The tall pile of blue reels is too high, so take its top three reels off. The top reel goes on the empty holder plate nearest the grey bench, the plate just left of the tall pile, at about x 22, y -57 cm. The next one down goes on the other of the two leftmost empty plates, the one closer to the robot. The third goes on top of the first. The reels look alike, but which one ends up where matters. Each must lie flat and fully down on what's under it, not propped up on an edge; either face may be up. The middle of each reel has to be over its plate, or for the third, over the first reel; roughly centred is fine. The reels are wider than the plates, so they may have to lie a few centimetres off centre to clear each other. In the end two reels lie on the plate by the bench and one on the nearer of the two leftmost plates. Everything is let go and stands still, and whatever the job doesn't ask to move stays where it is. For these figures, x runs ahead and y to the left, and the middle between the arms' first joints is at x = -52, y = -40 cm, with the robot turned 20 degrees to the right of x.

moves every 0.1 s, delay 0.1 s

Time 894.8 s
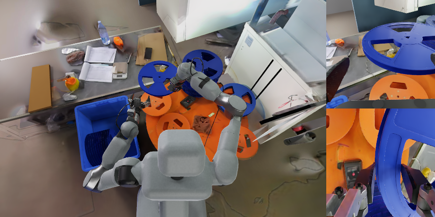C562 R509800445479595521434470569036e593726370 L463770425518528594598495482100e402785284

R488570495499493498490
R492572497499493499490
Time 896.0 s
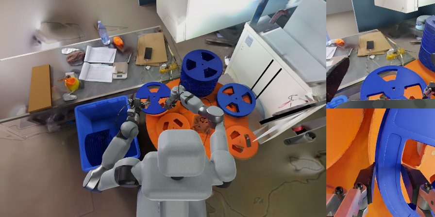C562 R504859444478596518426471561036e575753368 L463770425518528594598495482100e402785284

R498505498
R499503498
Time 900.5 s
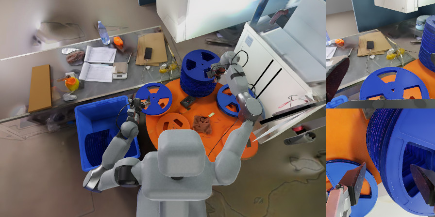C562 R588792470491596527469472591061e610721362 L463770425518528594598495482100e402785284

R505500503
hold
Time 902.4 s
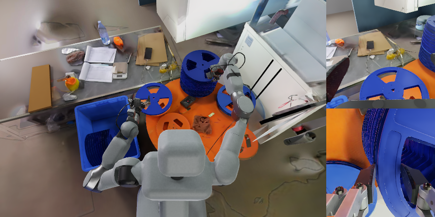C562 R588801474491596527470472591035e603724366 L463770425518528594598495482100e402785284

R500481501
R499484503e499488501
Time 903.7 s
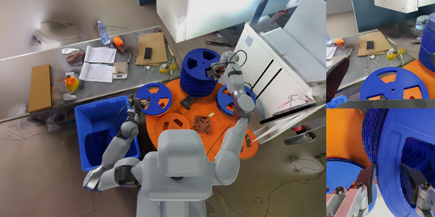C562 R588796474491596527470472591035e603721366 L463770425518528594598495482100e402785284

hold
hold
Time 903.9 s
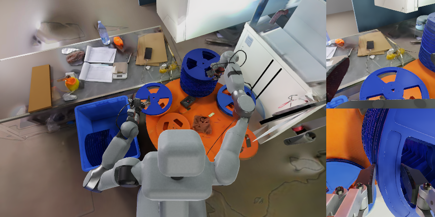C562 R588796474491596527470472591035e603721366 L463770425518528594598495482100e402785284

hold
R497499489500498500490
R493498479500497500490
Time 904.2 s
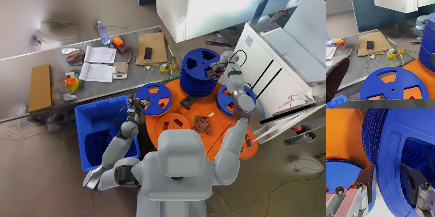C562 R588796473491596527470472591035e606721364 L463770425518528594598495482100e402785284

R485496459500493500490
R476495445500490500490
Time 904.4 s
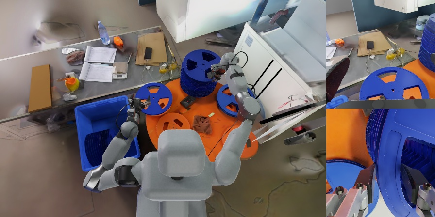C562 R587795466491596527468471590035e615720359 L463770425518528594598495482100e402785284

R472495435500488500490
R469495432500488500490
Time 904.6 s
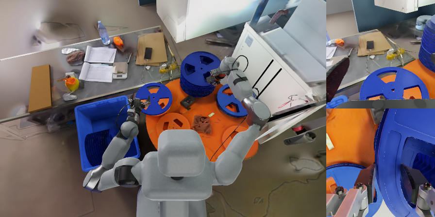C562 R582794454489596526462471588035e624720351 L463770425518528594598495482100e402785284

R470495431500488500490e534491465
R471496432500488500490e529491467
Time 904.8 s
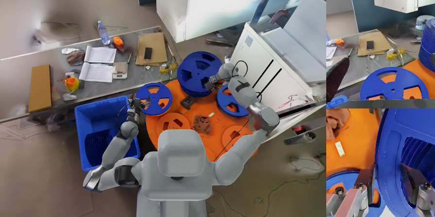C562 R577793440486596526456471585035e631719344 L463770425518528594598495482100e402785284

R473498433500488499490
R473500432499488500490
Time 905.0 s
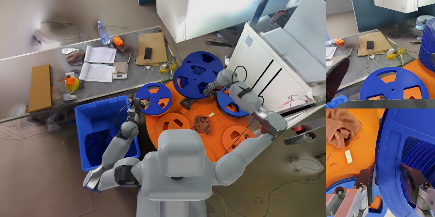C562 R572792428485596525450471582035e636718337 L463770425518528594598495482100e402785284

R473503431499488500490
R474506432500489500490
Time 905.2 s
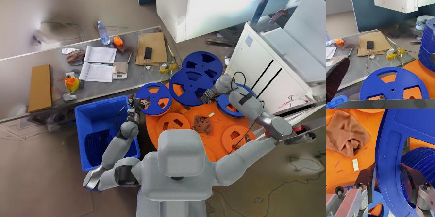C562 R566793415483596523444471578035e640718331 L463770425518528594598495482100e402785284

R474518435500488499490
R476529438500487499490
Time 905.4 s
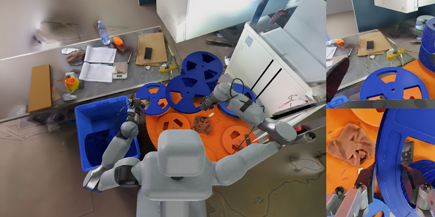C562 R561794403481596523438470573035e643719327 L463770425518528594598495482100e402785284

R480545444499487499490
R484553451499488500490
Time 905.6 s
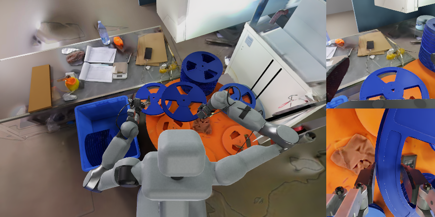C562 R557802393480595522432470567035e644721323 L463770425518528594598495482100e402785284

R487562457498488500490
R490565462498489500490
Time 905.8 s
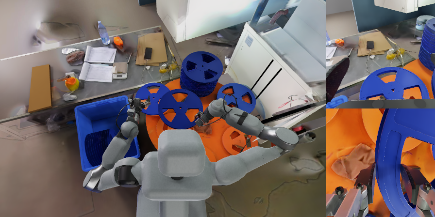C562 R554813385478595520427470561035e645723322 L463770425518528594598495482100e402785284

R492567467497490499490
R491568469497491499490
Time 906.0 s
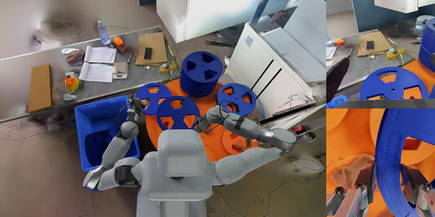C562 R552826379477595518423470556035e644727323 L463770425518528594598495482100e402785284

R494568477498493500490e492529509
R498568482498496499490e491531507
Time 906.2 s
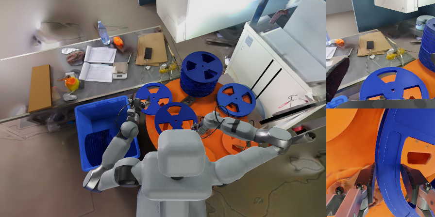C562 R550839376475595517420470552035e643732325 L463770425518528594598495482100e402785284

R500555489
R500542494
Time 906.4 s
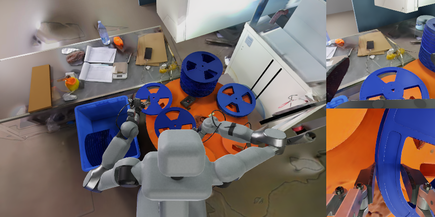C562 R550850374476596516419471551035e641736327 L463770425518528594598495482100e402785284

R502529497
R502521497
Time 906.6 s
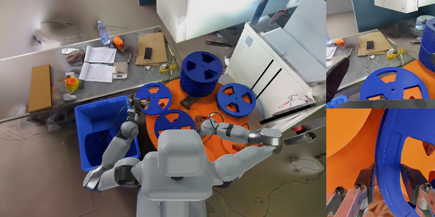C562 R550856374476596515419471551035e640739328 L463770425518528594598495482100e402785284

R500514497
R500511497
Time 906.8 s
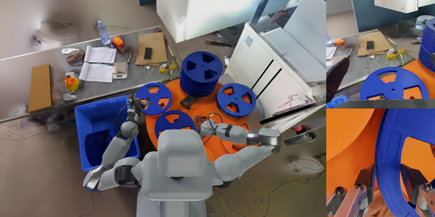C562 R550859374476596515419471552035e639740329 L463770425518528594598495482100e402785284

R500507497
R500503497
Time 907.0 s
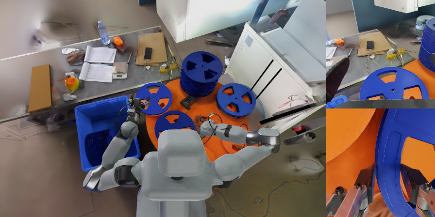C562 R551860373476596515419472552035e639741329 L463770425518528594598495482100e402785284

R500502498
R499502498
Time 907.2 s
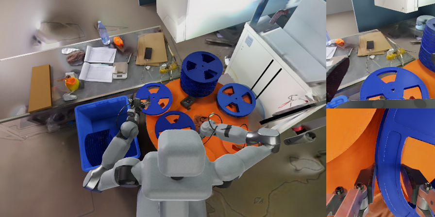C562 R550860373476596515419472551035e639741329 L463770425518528594598495482100e402785284

R499502497
R499501497
R500501498
R500501498
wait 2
R500500499500500500514
R500500499500500500512
R500500499500500500510
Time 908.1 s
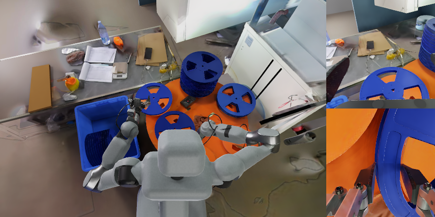C562 R550860373476596515419472551043e639741329 L463770425518528594598495482100e402785284

hold
hold
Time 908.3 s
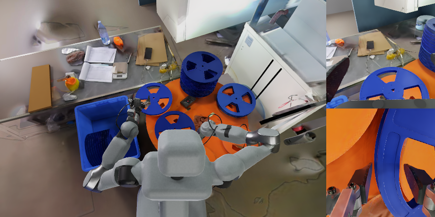C562 R550860373476596515419472551045e639741329 L463770425518528594598495482100e402785284

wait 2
R502490500500500500506
R502480499500500500506
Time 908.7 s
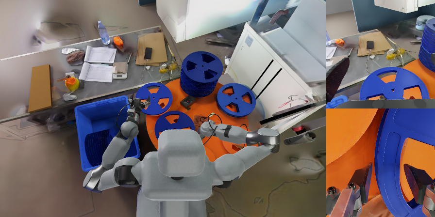C562 R551860372476596515419472551046e640740328 L463770425518528594598495482100e402785284

R504462505500501501514
R506449510500502501511
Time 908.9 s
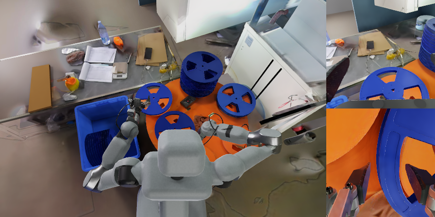C562 R551854372476596514419472552053e641737326 L463770425518528594598495482100e402785284

R513446528502506500509
R515450540502509500500
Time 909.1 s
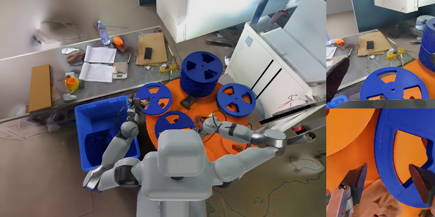C562 R554843376477596515421473555060e643734324 L463770425518528594598495482100e402785284

R519454548502511500500
R522456552502511500500e501494499
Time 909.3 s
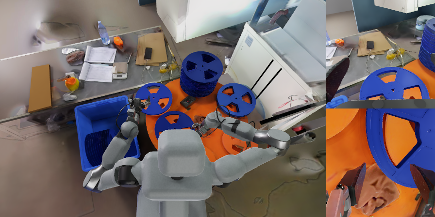C562 R557834384478596517426472561061e644731323 L463770425518528594598495482100e402785284

R523457553501512500500e500497502
R523457553501512501500
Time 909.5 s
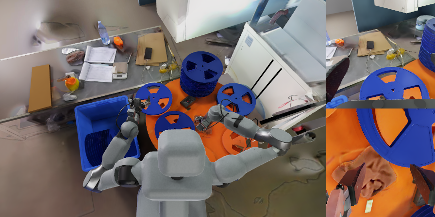C562 R562826393480596518431473567061e644730324 L463770425518528594598495482100e402785284

R522457553502512501500
R522456553502512500500
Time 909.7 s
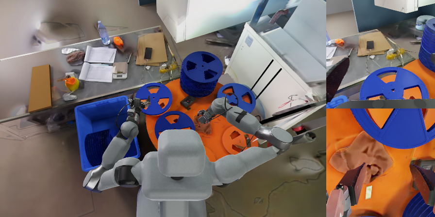C562 R567818403481596520436472572061e643729325 L463770425518528594598495482100e402785284

R522458553501512500500
R521459554501512500500
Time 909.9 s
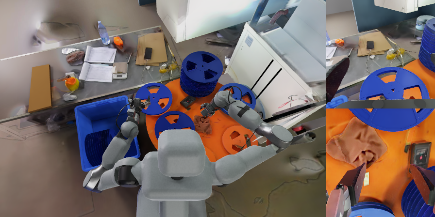C562 R571810413483596522442472577061e642727328 L463770425518528594598495482100e402785284

R522464557501512500500
R521467559501512501500
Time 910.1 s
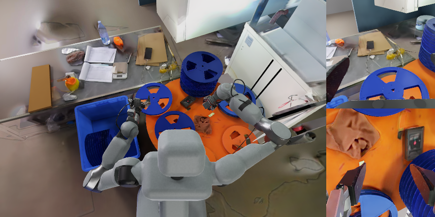C562 R575804423485596523448472581061e639725333 L463770425518528594598495482100e402785284

R521475562501512501500
R520480564501511500500
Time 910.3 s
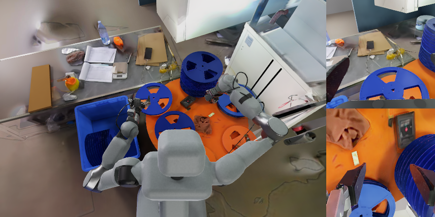C562 R580799435487596525455471585061e635724339 L463770425518528594598495482100e402785284

R518487565500510500500
R518491566500510500500
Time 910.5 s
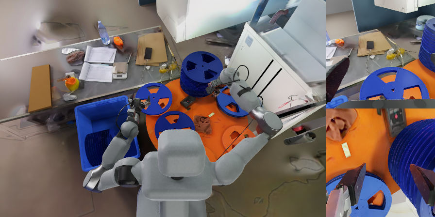C562 R583796448488596526460472587061e628723347 L463770425518528594598495482100e402785284

R517497559500509500500
R515500552500508500500
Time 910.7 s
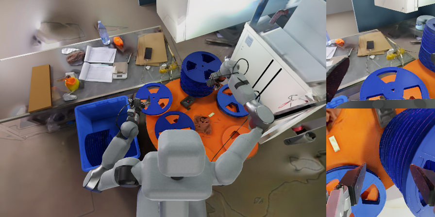C562 R585796460490596526465472589061e620723355 L463770425518528594598495482100e402785284

R513501537500507500500e464493524
R510500526500505500500e472493517
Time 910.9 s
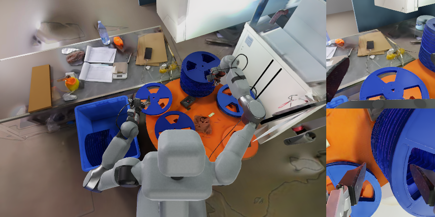C562 R587796468490596527469472591061e612722361 L463770425518528594598495482100e402785284

R509499513
R503498505
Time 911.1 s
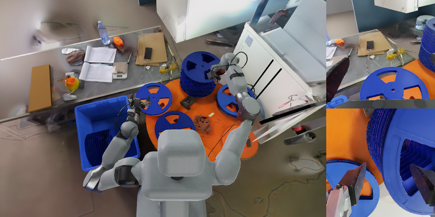C562 R589797471492596527470472591061e609721363 L463770425518528594598495482100e402785284

R501498501
hold
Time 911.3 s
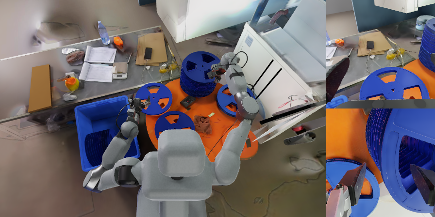C562 R589796471492596527471472591061e608721363 L463770425518528594598495482100e402785284

hold
hold
hold
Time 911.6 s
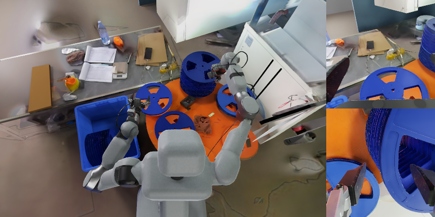C562 R589796471492596527471472591061e608721363 L463770425518528594598495482100e402785284

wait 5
R500511502
R500521505
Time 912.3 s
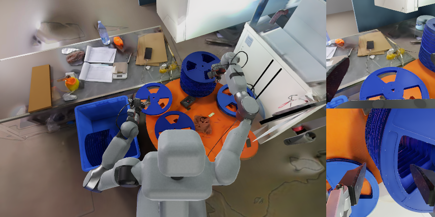C562 R589796472491596527470471591061e607722364 L463770425518528594598495482100e402785284

R501519502
R503517502
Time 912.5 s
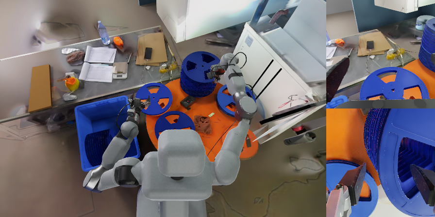C562 R588801472491596527470472591061e606723364 L463770425518528594598495482100e402785284

R503516504
R502518502
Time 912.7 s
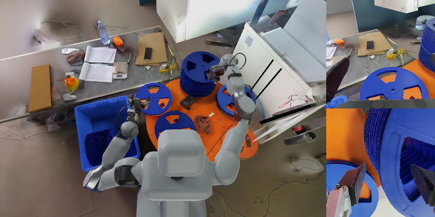C562 R589804473491596527470471591061e605724365 L463770425518528594598495482100e402785284

R501511501500500500460
R502504501500500500460
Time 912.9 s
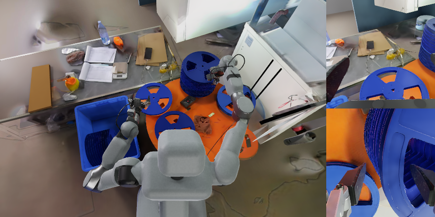C562 R589806473491596527470472591052e604725365 L463770425518528594598495482100e402785284

R501501500500500500460
R501502499500501500465
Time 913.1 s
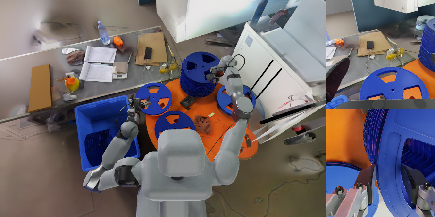C562 R589806474491596527470471591035e604725365 L463770425518528594598495482100e402785284

R501502499500501500465
R501502499500500500465
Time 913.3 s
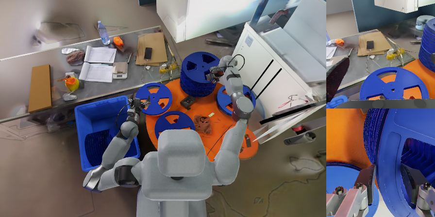C562 R589806474491596527471471591035e604725365 L463770425518528594598495482100e402785284

R502498499
R502494499
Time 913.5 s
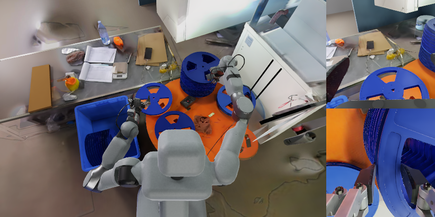C562 R589806474491596527470471591035e604725365 L463770425518528594598495482100e402785284

R501487500
R500481501
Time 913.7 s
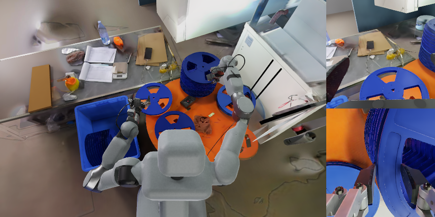C562 R589805473491596526470473591035e604725365 L463770425518528594598495482100e402785284

R499484503
R498490503
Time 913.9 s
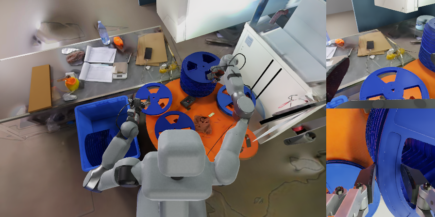C562 R589802473491596526470472591035e604724365 L463770425518528594598495482100e402785284

R499495502
R499495502
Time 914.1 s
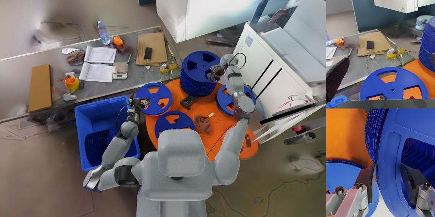C562 R589802473491596526470472591035e604724365 L463770425518528594598495482100e402785284

R499495502
R499495503
R499496502
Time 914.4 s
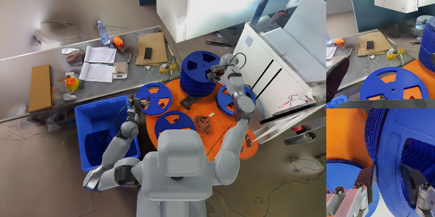C562 R589801473491596527470472591035e605723365 L463770425518528594598495482100e402785284

R499498502
hold
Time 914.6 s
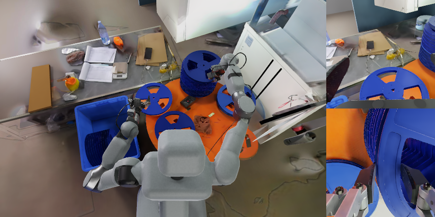C562 R589801473491596527470472591035e604723365 L463770425518528594598495482100e402785284

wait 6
R490499495500498500490
R480498491500497500490
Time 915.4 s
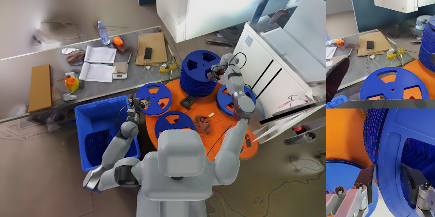C562 R588801473491596527470471591035e605723365 L463770425518528594598495482100e402785284

R460496483500493500490
R446495477500490500490
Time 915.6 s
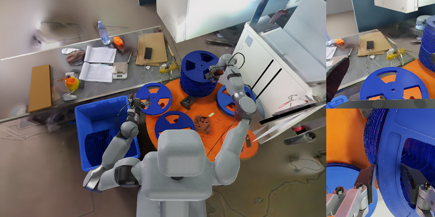C562 R582800471490596527467471590035e607723363 L463770425518528594598495482100e402785284

R436494473500488500490
R435495472500487500490
